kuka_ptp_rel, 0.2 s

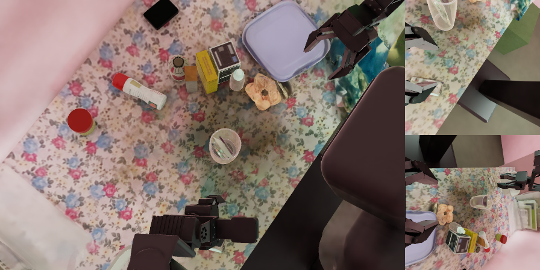R joints -34 -100 87 -130 -34 -3 20, 215 -246 185, 19 67 -72, 96 -26 0, 70. L joints -21 63 -66 -122 -26 -4 -63, 195 141 99, -23 -33 -92, -59 79 -14, 61. Camera 205 189 1199, 12 -16 -98, -81 -59 0

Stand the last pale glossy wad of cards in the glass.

R: GRIP(69.8)
L: PTP_REL {A1 1.05, A2 0.79, A3 -2.60, A4 -4.10, A5 -9.52, A6 3.40, A7 -2.27}
L: GRIP(62.8)
